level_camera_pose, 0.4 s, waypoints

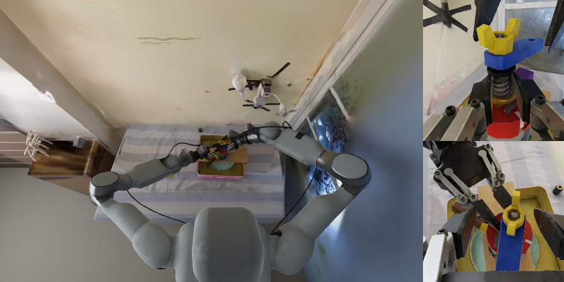R 44 1034 475, -70 71 14, 20 1 98, 63. L 42 1080 483, 89 17 42, 42 0 -91, 20. Camera 1293, -1 90 43, 100 1 0
R511758369430571514520501598063 L511770371589517542542500409020

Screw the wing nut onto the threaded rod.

R512759371430571513519501598064 L511770371589517542542500409004
